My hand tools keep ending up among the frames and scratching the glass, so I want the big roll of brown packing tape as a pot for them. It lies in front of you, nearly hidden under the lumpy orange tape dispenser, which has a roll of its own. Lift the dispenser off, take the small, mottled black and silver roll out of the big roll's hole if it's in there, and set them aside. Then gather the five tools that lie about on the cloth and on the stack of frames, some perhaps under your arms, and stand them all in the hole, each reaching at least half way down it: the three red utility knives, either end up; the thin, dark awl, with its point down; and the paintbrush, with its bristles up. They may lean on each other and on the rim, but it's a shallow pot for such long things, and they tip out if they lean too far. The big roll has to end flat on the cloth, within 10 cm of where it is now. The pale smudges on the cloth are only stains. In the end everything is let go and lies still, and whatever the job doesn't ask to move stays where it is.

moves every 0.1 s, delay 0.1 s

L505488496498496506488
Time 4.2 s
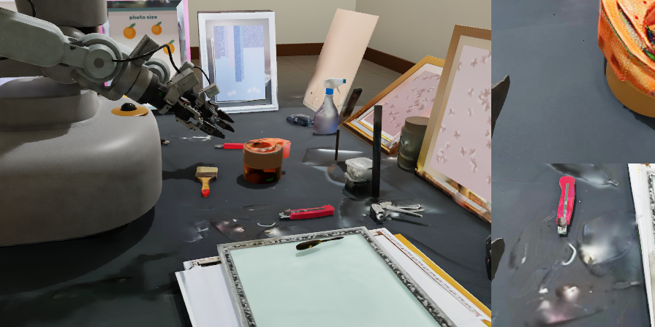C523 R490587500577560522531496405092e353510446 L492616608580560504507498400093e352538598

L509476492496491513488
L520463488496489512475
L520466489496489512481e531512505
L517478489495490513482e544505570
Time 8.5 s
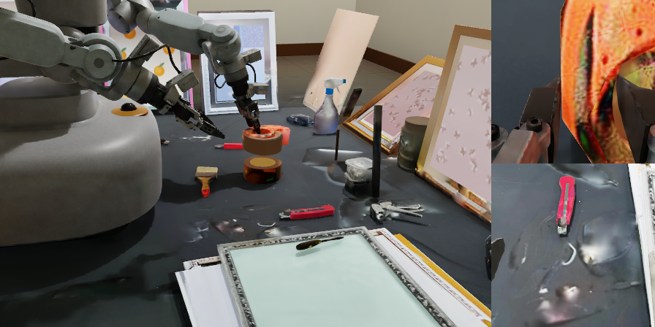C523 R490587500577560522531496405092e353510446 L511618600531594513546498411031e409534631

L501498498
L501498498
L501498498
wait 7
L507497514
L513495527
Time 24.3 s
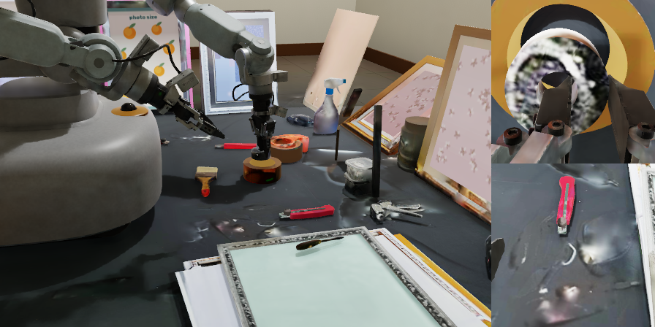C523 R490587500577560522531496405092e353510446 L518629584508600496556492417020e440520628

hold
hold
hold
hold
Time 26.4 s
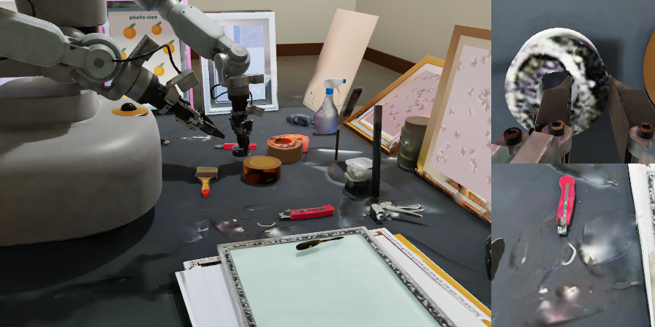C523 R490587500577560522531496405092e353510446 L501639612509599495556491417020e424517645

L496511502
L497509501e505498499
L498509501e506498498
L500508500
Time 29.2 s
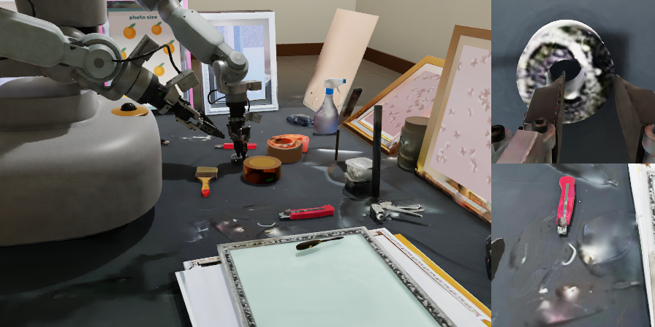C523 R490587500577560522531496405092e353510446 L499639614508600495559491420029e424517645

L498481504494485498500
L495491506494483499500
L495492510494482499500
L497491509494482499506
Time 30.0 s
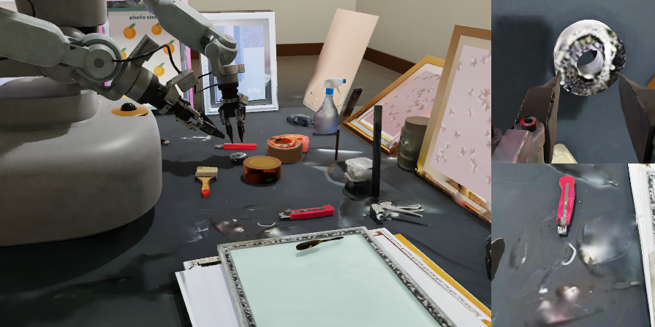C523 R490587500577560522531496405092e353510446 L495631621516598485588479458035e409514655

L496493510494482499500e476504502
L496493509494482499505
L497494511494482498500
L497495510494482498505
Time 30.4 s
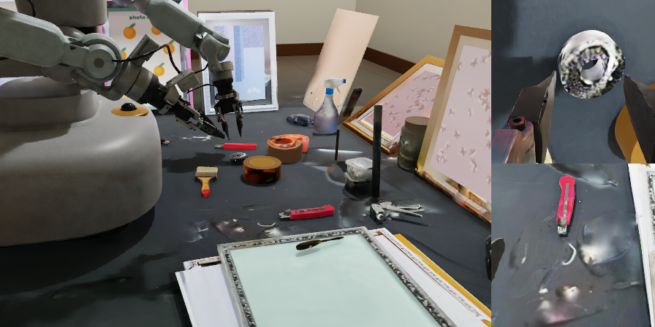C523 R490587500577560522531496405092e353510446 L493629625522596482595475484041e401515656

L496495511494482499500e475508496
L497495510494482499505e473513491
L496496509494482499500
L496497508494482499500
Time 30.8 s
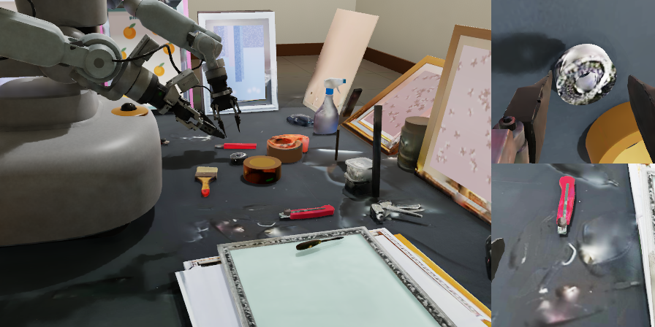C523 R490587500577560522531496405092e353510446 L490628630529594481595473515046e390518654

L497497511494482498500e476512488
L497498512494482498500e474516483
L496499510494482499500
L497499510494482499500
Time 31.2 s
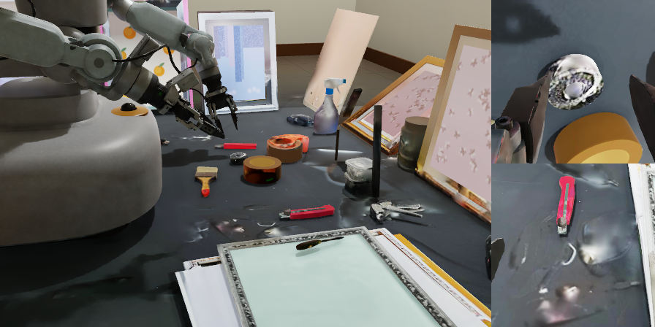C523 R490587500577560522531496405092e353510446 L488628634535592481589474538047e382521650

L497499510494482498500e479516479
L496501510494482498500e477520472
L495502509493481499500
L496501512494481499500
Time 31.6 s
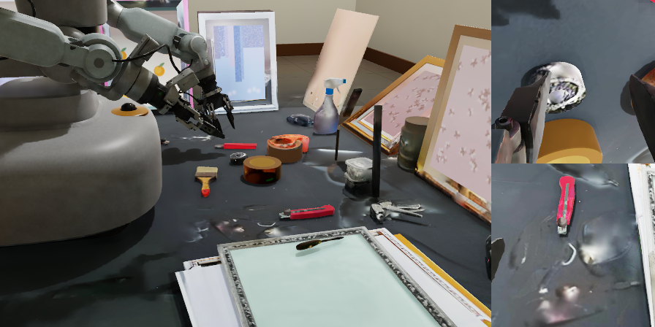C523 R490587500577560522531496405092e353510446 L485628638541590483576477561047e374527642

L497501512494481499500e485518470
L496503511494482499500e486521462
L496503511494481498500
L494504513494481499500
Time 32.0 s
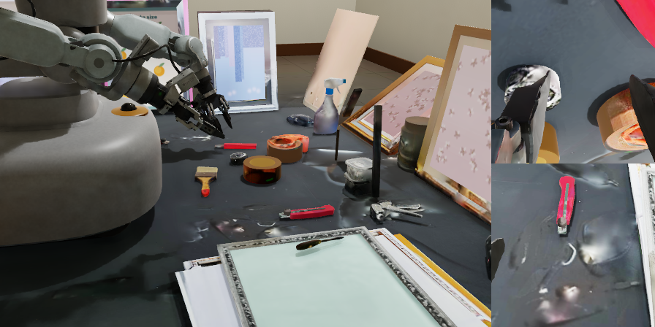C523 R490587500577560522531496405092e353510446 L483630642547587488554482582047e369534629

L494505512494481499500e495516464
L495505512494481499500e499518458
L494506511493481499500
L494506514494482499500
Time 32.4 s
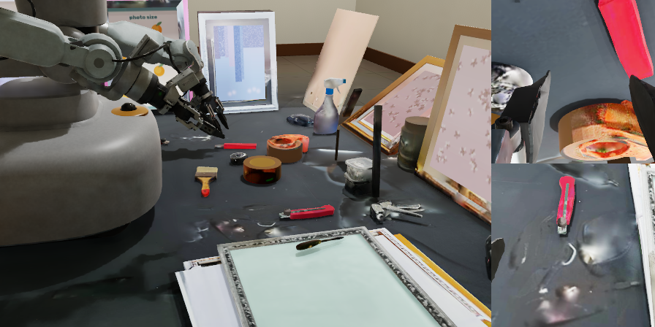C523 R490587500577560522531496405092e353510446 L481632646551586493530490595047e368539615

L494507513495481499500e508513461
L494508511494481499500e512514455
L496507509493481499500
L500508511496487499500
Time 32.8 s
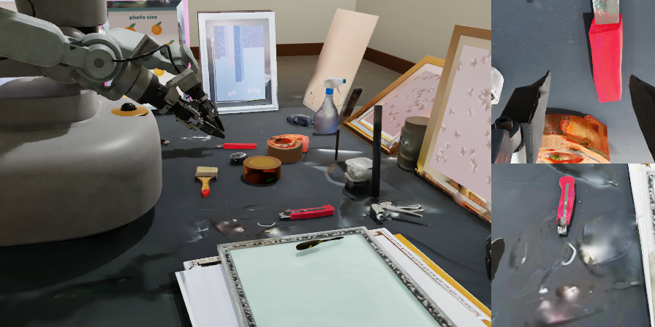C523 R490587500577560522531496405092e353510446 L478635650553585500504497600047e371544603

L504509505498494499500e517506482
L504509503499497500500e518505484
L505507501498497500500
L503507503499497500500
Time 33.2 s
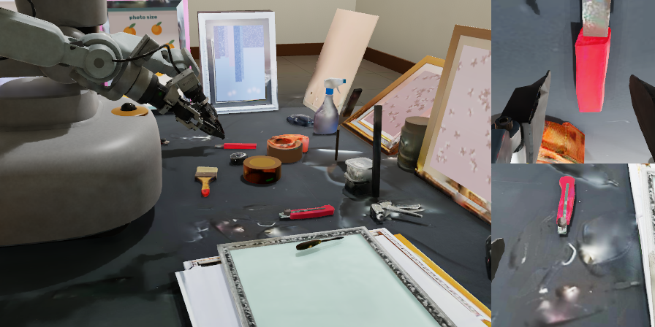C523 R490587500577560522531496405092e353510446 L479638651553585501498499600047e376545597

L503507502
L503508501499498499500
L503506502e509502494
L501503501e507501494
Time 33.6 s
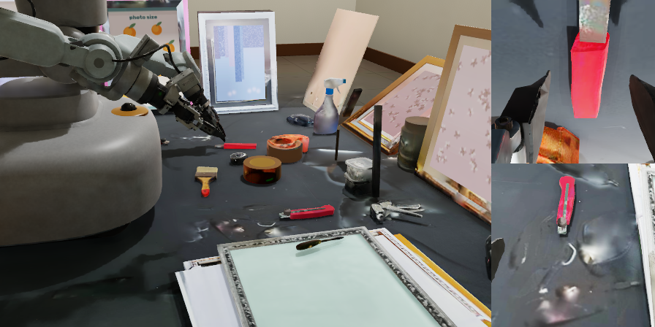C523 R490587500577560522531496405092e353510446 L480641652553585502496500600047e378546597

hold
hold
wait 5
L505510501500498500500
L511519501500497500500
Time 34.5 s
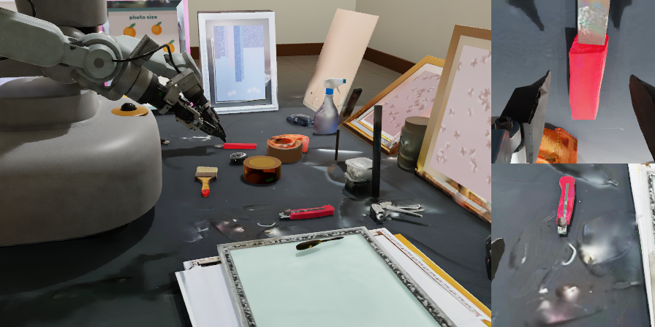C523 R490587500577560522531496405092e353510446 L481642652554584503495500600047e381546596

L510519499
L506515500
L502508501500500501460
L500503501500500501460
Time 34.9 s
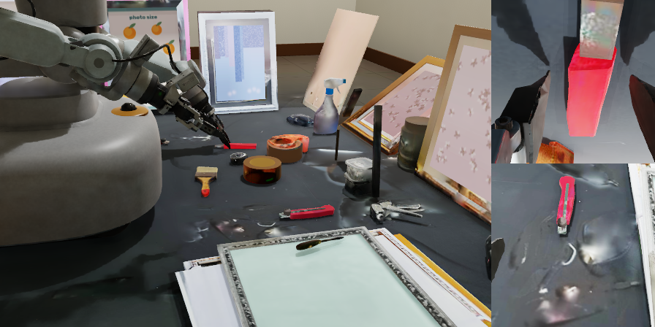C523 R490587500577560522531496405092e353510446 L484647652553584503493501600038e386546596

L499500501500500500462
L499500501500500500475
L499500501500500500475
L499500501500500500475
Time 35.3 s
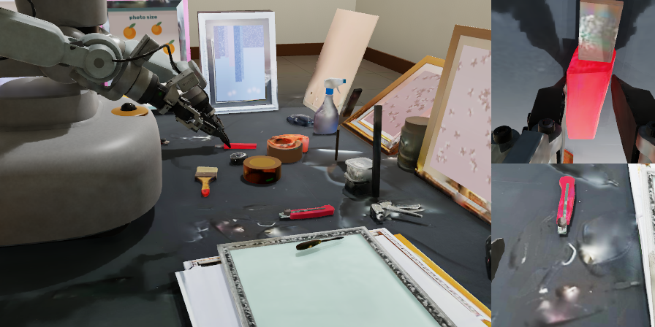C523 R490587500577560522531496405092e353510446 L484647652553584503493501600025e385546596

L499489500
L499478500
L503470501
L504469500
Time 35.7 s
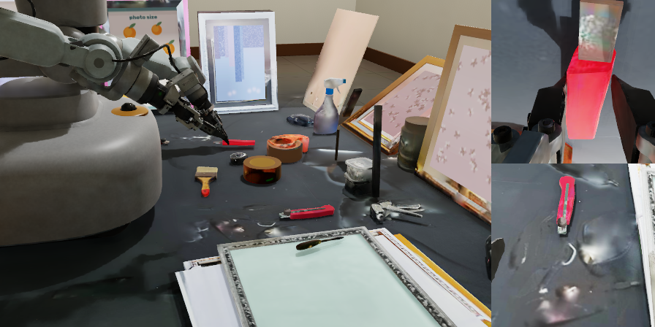C523 R490587500577560522531496405092e353510446 L484641652553585503493501600025e383546596

L503481500
L502492500
hold
hold
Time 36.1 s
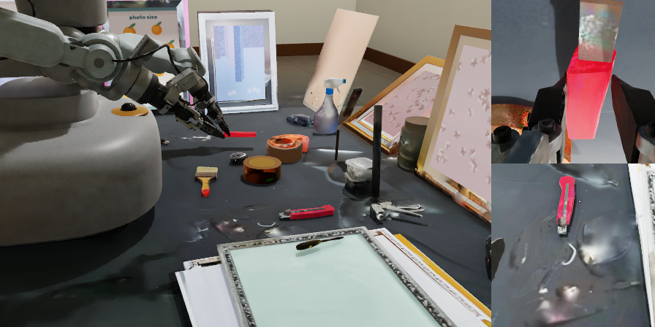C523 R490587500577560522531496405092e353510446 L484636652553584503493501600025e380546595

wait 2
L503493494506506499490
L505487490511511497490
L508483487512513495490
L507482489513514495490
L507482489513514495490e475494511
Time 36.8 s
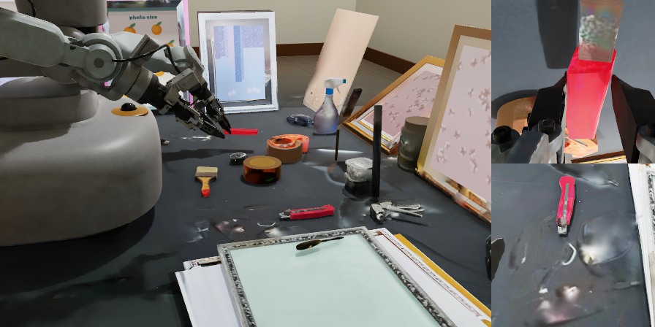C523 R490587500577560522531496405092e353510446 L486631648558581507510484598025e374545595

L507482490513513496490e475493517
L507483489513514496490
L508483488513514495490
L507484489513513495490
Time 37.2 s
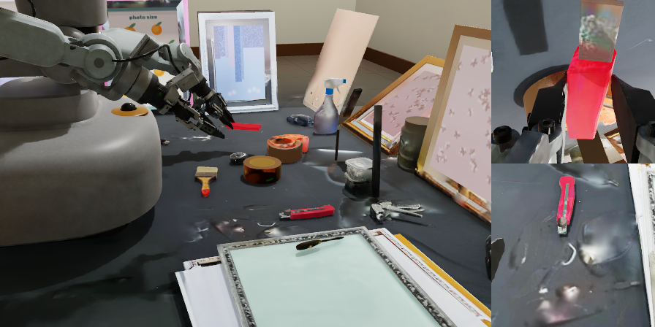C523 R490587500577560522531496405092e353510446 L489624643565576510527465590025e365543600

L507484488513514496490e481490523
L507483488513514496490e482489528
L506484489513514495490
L507486486513514495490
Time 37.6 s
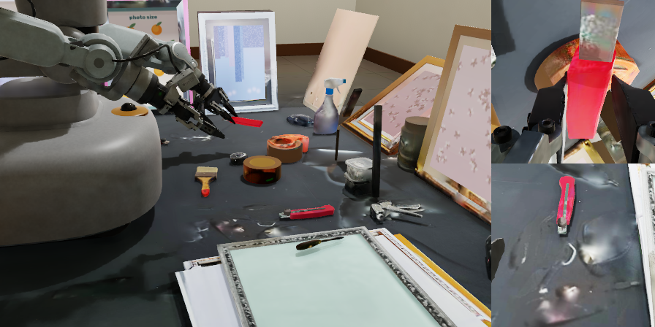C523 R490587500577560522531496405092e353510446 L491619640570570510539450577025e360540606

L506486488513514496490
L507485487512514496490e492491519
L507486488513513495490e493492519
L507487488513514495490
